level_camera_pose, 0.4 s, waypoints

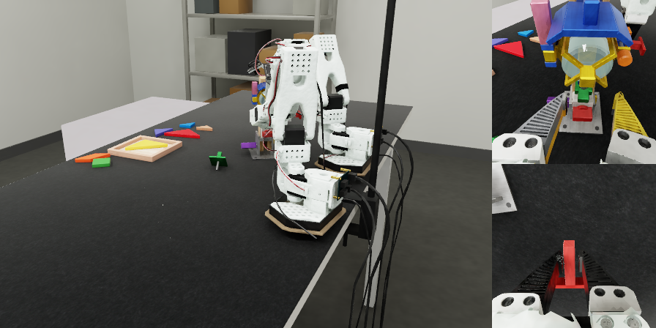R 100 269 1101, -1 100 -1, -1 1 100, 9. L 50 248 929, -14 35 92, 99 1 15, 37. Camera 340, 0 35 94, 100 0 0
R525567525499600499499501600009 L512562482486535592599501515037

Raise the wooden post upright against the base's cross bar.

R518567518499600498560502580000 L512562482486536592599501515038
